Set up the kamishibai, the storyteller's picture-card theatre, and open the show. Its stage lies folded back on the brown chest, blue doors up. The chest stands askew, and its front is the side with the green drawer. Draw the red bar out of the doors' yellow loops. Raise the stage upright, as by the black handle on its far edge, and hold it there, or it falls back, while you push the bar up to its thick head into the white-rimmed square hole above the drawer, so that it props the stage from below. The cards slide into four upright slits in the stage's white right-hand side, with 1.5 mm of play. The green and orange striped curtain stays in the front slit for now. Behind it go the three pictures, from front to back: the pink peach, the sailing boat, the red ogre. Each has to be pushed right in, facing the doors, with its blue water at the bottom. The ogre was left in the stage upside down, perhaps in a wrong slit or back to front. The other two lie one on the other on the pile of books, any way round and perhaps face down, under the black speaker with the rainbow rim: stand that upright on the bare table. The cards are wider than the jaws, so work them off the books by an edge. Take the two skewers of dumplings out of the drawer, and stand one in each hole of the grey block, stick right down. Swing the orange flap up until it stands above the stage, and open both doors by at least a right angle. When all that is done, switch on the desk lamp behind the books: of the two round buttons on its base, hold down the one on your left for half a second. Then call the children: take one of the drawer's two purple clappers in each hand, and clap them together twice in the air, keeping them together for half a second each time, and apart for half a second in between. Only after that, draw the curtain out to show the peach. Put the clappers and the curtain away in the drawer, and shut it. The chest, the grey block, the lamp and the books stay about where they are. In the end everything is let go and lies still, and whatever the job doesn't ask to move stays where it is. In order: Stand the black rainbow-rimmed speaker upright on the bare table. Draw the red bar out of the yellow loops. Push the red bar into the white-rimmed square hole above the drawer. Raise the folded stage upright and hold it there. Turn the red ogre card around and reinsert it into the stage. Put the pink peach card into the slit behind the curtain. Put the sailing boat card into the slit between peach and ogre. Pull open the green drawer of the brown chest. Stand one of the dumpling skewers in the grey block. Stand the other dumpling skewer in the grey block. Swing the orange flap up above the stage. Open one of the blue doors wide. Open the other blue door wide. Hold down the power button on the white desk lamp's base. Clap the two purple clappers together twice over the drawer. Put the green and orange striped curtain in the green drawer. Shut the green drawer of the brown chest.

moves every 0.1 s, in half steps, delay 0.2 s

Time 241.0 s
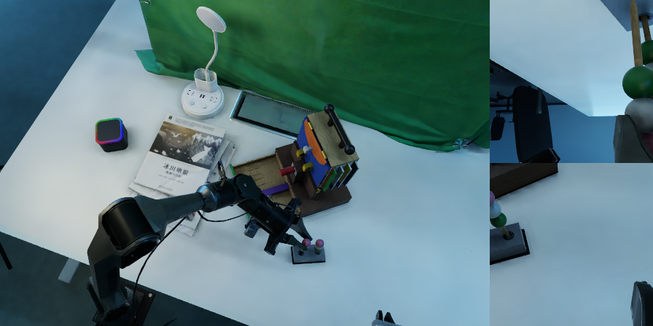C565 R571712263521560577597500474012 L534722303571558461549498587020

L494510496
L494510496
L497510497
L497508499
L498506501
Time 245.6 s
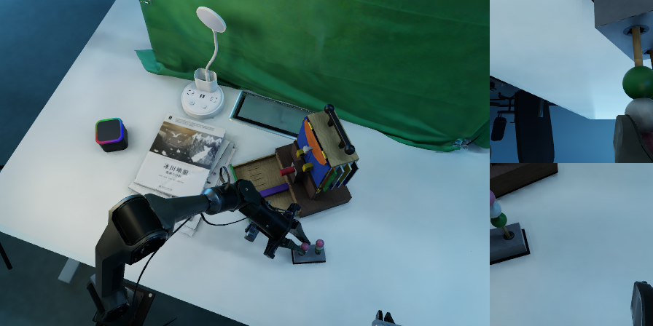C565 R571712263521560577597500474012 L534729302571558460550499587022

L483478511
L484476510
L489476506
L494480500
L495482498
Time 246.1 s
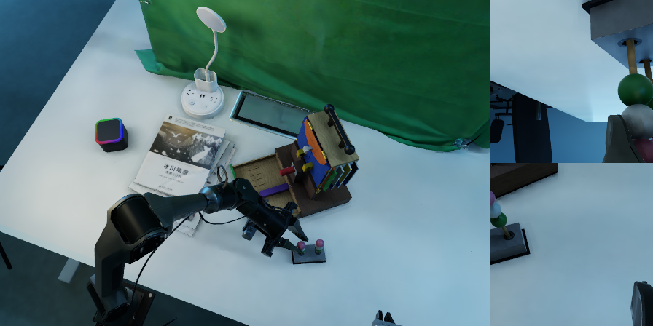C565 R571712263521560577597500474012 L533730304571559461549499587029

L497482497
L497482497
L497484499
L498490501
L500494500
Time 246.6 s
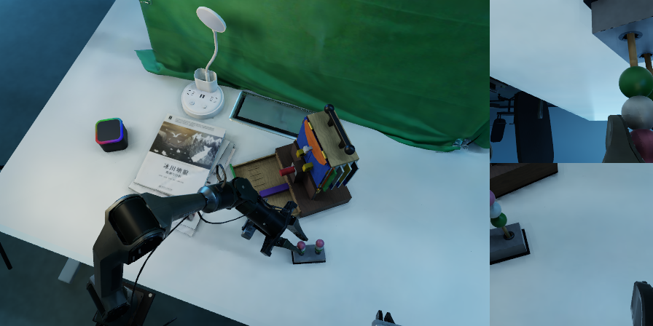C565 R571712263521560577597500474012 L532729304571558460550499587029

hold
hold
L483490512503500501500
L468480524505500502500
L458490536517502507500
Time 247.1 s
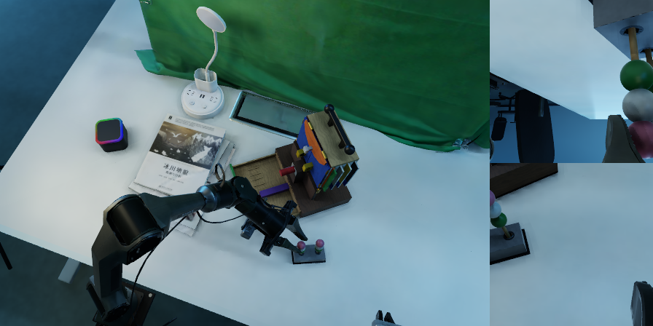C565 R571712263521560577597500474012 L532728304571558460550499587029

L456508543527502509500
L458526549537504514500
L463536556542504517500
L464534566548504517500
L466530572550502514500
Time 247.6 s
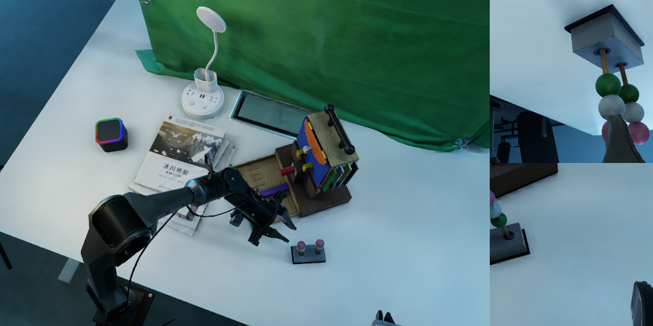C565 R571712263521560577597500474012 L524727311567567467553489584029

L470520575552502513500
L470516577551504511500
L471510579551506511500
L472504582553506511500
L477500583554506508500
